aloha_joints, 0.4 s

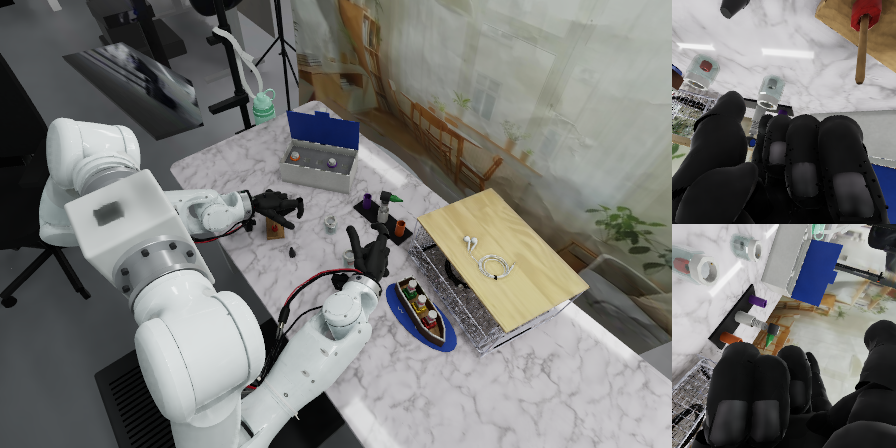R joints -109 -80 84 -114 -16 5 19, 408 -53 228, 25 95 21, -90 15 41, 57, tips -15 -110 196, 7 -171 202, 11 -119 114, 15 -111 103, 21 -115 96. L joints 124 -61 -79 -120 56 15 -1, 348 163 105, 28 -62 -73, 91 41 0, 27, tips -28 138 200, -20 163 200, -11 118 119, -7 114 105, 2 117 92. Camera 42 -428 964, 37 47 -80, 79 -61 0
[2.171, -1.067, -1.384, -2.090, 0.970, 0.264, -0.012, 0.29, -0.028, 0.138, 0.200, -0.020, 0.163, 0.200, -0.011, 0.118, 0.119, -0.007, 0.114, 0.105, 0.002, 0.117, 0.092, -1.899, -1.398, 1.463, -1.996, -0.285, 0.096, 0.338, 0.62, -0.015, -0.110, 0.196, 0.007, -0.171, 0.202, 0.011, -0.119, 0.114, 0.015, -0.111, 0.103, 0.021, -0.115, 0.096]

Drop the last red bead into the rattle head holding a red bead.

[2.316, -1.028, -1.518, -2.107, 0.884, 0.189, 0.071, 0.33, -0.027, 0.138, 0.200, -0.020, 0.162, 0.200, -0.011, 0.118, 0.119, -0.007, 0.114, 0.105, 0.002, 0.117, 0.092, -1.899, -1.398, 1.463, -1.996, -0.285, 0.096, 0.338, 0.65, -0.015, -0.110, 0.196, 0.008, -0.171, 0.202, 0.011, -0.119, 0.114, 0.015, -0.111, 0.103, 0.021, -0.115, 0.096]
